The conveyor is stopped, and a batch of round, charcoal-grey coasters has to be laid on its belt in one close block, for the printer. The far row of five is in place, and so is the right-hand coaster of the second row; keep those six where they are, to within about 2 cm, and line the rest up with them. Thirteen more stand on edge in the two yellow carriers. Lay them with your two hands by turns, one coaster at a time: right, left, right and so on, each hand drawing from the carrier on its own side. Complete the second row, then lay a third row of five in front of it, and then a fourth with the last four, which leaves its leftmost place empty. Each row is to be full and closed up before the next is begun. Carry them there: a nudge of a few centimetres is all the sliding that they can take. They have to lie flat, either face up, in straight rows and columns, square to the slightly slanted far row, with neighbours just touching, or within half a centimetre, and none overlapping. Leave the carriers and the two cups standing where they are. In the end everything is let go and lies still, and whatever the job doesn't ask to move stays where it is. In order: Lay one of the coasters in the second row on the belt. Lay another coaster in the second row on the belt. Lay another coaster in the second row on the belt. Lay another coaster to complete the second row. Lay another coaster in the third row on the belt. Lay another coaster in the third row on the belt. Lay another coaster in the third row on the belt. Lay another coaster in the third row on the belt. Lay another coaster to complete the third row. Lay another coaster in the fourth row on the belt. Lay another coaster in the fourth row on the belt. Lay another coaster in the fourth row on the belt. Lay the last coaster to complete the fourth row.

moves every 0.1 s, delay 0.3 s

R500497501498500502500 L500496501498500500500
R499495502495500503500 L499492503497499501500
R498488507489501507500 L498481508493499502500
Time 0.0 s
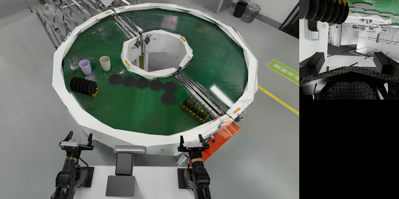C555 R562706342495514599401511493085 L414704340501509600401484502086

R498482511485502510500 L497471513491499503500
R498478520480505513491 L496463524487499503491
R499477528476508516491 L495460533484499504491
R500482533476511515478 L492462548482500504478
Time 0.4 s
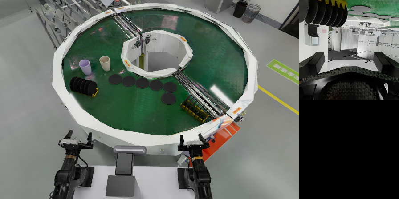C555 R562704343494524597400505493085 L414700342500516599402483502086

R500487530483511511482 L494475536488500503482
R502488537482515509491 L494478542487502502491
R503490551480520508481 L492483556484503500481
R503493562479525508482 L489484574482504501482
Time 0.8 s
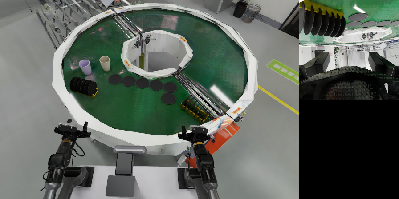C555 R560697353496548588401487502060 L411688354496534594403478504061

R502502567482528505474 L485495582482505500474
R502509567484529502482 L483505583483505498481
R503512561490528498483 L483517577484506497483
R504514554493527496490 L484520570487506496490
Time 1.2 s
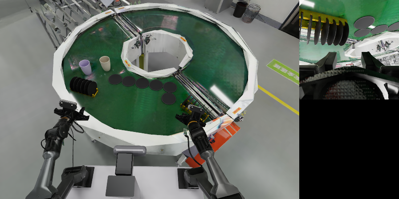C555 R558697373509568572406481530033 L407686377499553584403478512034

R507513544497524494495 L486523559490506496495
R509511537500522493500 L488521550492506496500
R513506527502517493500 L493517539495505496500
R516502520503514493500 L497511531498504495500
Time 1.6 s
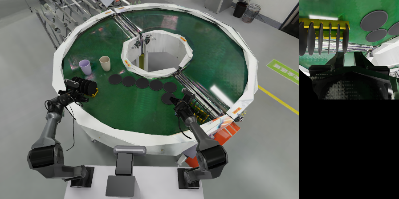C555 R554707395527577558419486556015 L398699404504570571404483521017

R520494510503510493500 L502502521500503496500
R521488504503507493500 L505494515502503496500
R522481499503505493500 L507485508504502497500
R521477498503504493500 L508478504505502497500
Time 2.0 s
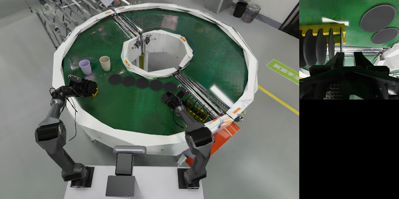C555 R553718406535577552427488567015 L393715418508577564404488526017

R520475497504503494500 L508472501505501497500
R518473496504503494500 L507468500506500498500
R518473495504503494500 L507467498506500498500
R518473494504503494500 L507467497506500498500
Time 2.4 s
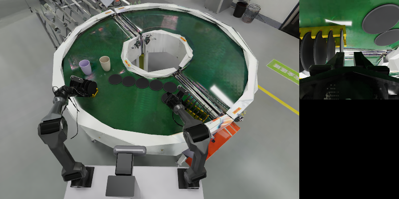C555 R554720407537578551427489568015 L393719420510578562405490528017

R518473494504503494500 L507467497506500498500
R517473494504503494500 L507468496506500498500
R515476493503503495500 L507470497505501498500
R511483493501503496500 L506476497504501498500
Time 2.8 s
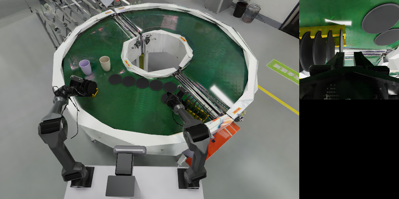C555 R554719407537577552427489568015 L393718421509577563404489528017

R508492495500502498500 L505487497
R504498497 L503495498
hold
hold
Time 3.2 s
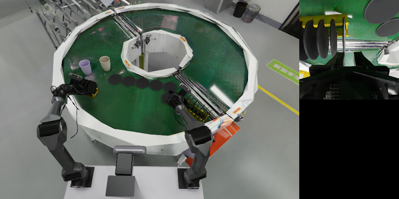C555 R558713406541574554428489569015 L395711420511574567404489527017

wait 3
R503506502 L505507502499497500500
R507511504 L510512503499494500500
R510517508 L513518508499493500500
R511521512 L512522512500493500500
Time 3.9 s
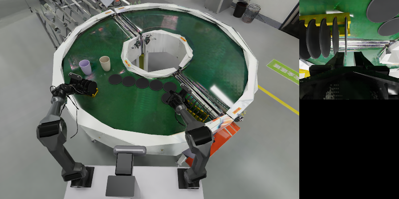C555 R558713406541574554428490569015 L395710420511574567404490527017

R508521513 L506522515500495501500
R505519512 L502524517500497501500
R501512508 L499521515
R499507505 L498514514
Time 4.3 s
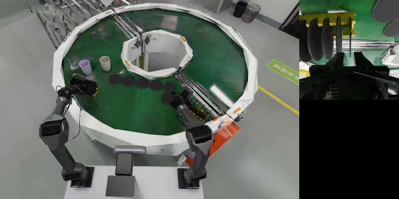C555 R563718408543574553429491570015 L400715423508574567403491521017

R498504503 L498505511
R498504503 L499500508
R498504503 L499498507
R498503502 L499498506
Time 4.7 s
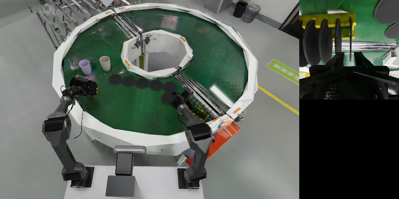C555 R564720409542573553429491569015 L400722425507576565402492520017

R499501501 L499498506
L499498506
L499499505
L499499503
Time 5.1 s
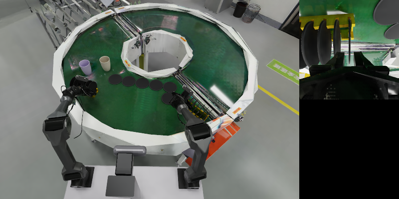C555 R563721410542574553428490569015 L400722426507575565402491520017

hold
hold
hold
hold
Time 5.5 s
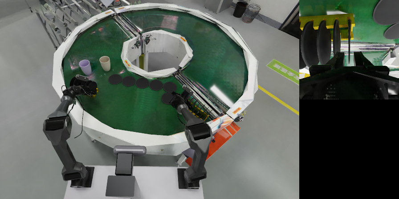C555 R563721410542574553428490569015 L400721427506574567402490520017

R501502503
R503505505502499500500
R504506506
R503506507502498500500
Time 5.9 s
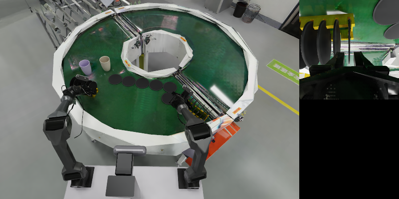C555 R563721410542574553428490569015 L400721427506574567402490520017

R502504504
R501502502
hold
hold
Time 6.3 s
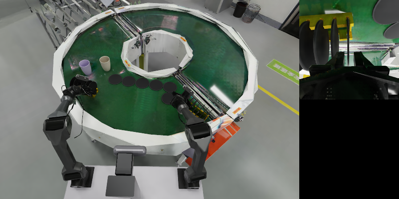C555 R564723412540573555428488568015 L400721427506574567402490520017

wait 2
R502503501
R503506502
R505509505499501499500
R506511506498502499500
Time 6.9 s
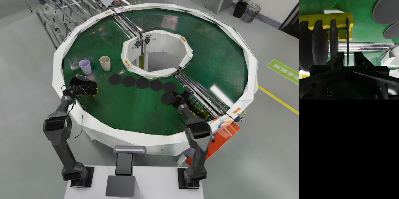C555 R565723412540573556427488568015 L400721427506574567402490520017

R507509507
R506506508500502500500
R504501506
R501498504
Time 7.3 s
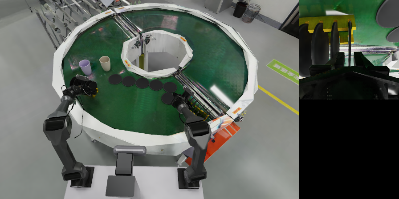C555 R566728413542574553428491569015 L400721427506574567402490520017

R500496502501501500484
R500495502501501500484
R501496501
R501496501
